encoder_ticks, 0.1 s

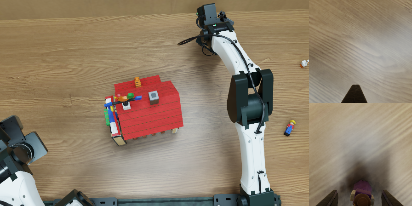R joints 11 146 125 -45 20 43, 583 -210 38, 42 -29 -86, -60 -80 -2, 40. L joints 39 55 50 -61 3 7, 175 380 173, 36 21 -91, 51 -86 0, 0. Camera 34 36 906, 34 -1 -94, -3 -100 0
2168,3711,3467,1537,2281,2537,40,2494,2675,2620,1355,2086,2133,0

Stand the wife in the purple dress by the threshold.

2170,3717,3467,1527,2285,2537,40,2494,2675,2620,1355,2086,2133,0
